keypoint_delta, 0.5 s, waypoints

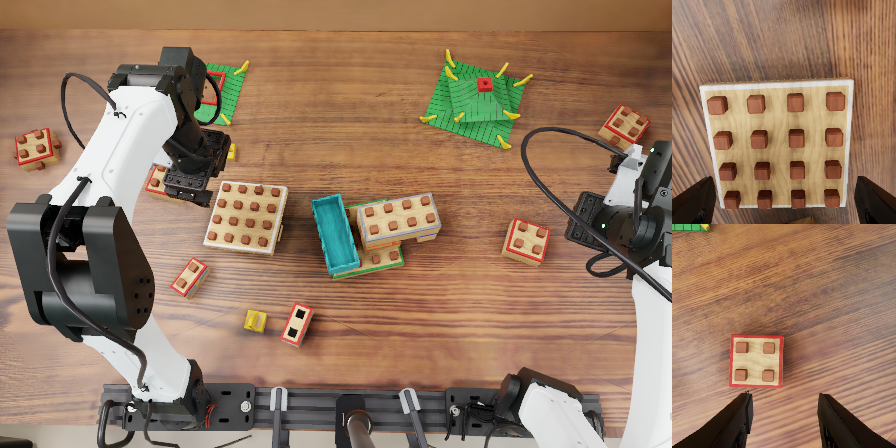R 355 649 254, 16 88 44, 94 1 -35, 31. L -211 721 349, 4 100 -3, 23 2 97, 66. Camera 837, -1 93 36, 100 1 0

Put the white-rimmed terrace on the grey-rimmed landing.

R500500500496500502504500498 L500515495499501504499500495
